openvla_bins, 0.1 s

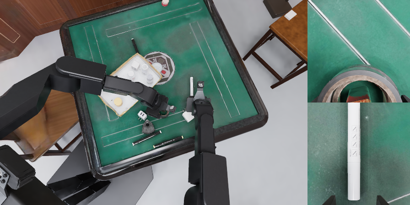R 196 -11 889, 4 -26 96, 100 4 -3, 32. L 44 43 920, 40 40 82, -41 88 -23, 62. Camera 926, -1 -26 -97

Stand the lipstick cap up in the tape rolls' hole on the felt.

128 125 135 128 128 128 81 128 128 128 128 128 128 199
